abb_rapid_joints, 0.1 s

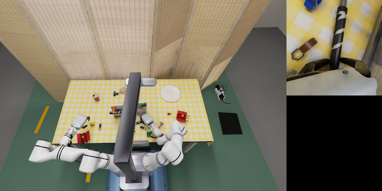R joints 51 -106 -6 -76 -54 69 -24, 396 -73 14, 8 37 -93, 86 44 25, 22, tips -7 77 132, -5 123 139, -14 89 85, -32 88 81, -51 93 79. L joints -16 -51 2 -93 101 73 1, 330 374 193, 19 -32 -93, 87 -38 31, 33, tips 13 68 134, 16 123 141, 20 86 84, 37 87 77, 56 94 73. Camera -163 -44 1365, 53 -3 -85, -5 -100 1
T_ROB_R: MoveAbsJ [50.5,-106.4,-5.6,-76.3,-53.9,69.2,-24.2], vmax, fine, tool0;
T_ROB_R: g_MoveTo 22.1;
T_ROB_R: Set_thumb [-7.3,77.5,132.2];
T_ROB_R: Set_index [-5.4,123.2,139.0];
T_ROB_R: Set_middle [-13.8,88.7,85.3];
T_ROB_R: Set_ring [-31.9,88.1,81.1];
T_ROB_R: Set_little [-51.0,93.2,78.5];
T_ROB_L: MoveAbsJ [-15.7,-50.9,1.9,-92.7,101.1,73.3,0.9], vmax, fine, tool0;
T_ROB_L: g_MoveTo 32.9;
T_ROB_L: Set_thumb [13.0,67.8,134.3];
T_ROB_L: Set_index [15.6,123.2,140.7];
T_ROB_L: Set_middle [20.2,86.5,84.0];
T_ROB_L: Set_ring [37.4,87.5,77.2];
T_ROB_L: Set_little [55.5,93.8,72.5];

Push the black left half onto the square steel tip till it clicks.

T_ROB_R: MoveAbsJ [50.4,-106.5,-5.6,-76.3,-54.1,69.3,-24.3], vmax, fine, tool0;
T_ROB_R: g_MoveTo 0.0;
T_ROB_R: Set_index [-5.4,122.8,138.8];
T_ROB_R: Set_middle [-13.9,88.7,85.4];
T_ROB_L: g_MoveTo 37.5;
T_ROB_L: Set_thumb [13.0,68.5,134.2];
T_ROB_L: Set_index [15.6,122.7,140.5];
T_ROB_L: Set_middle [20.2,86.5,83.9];
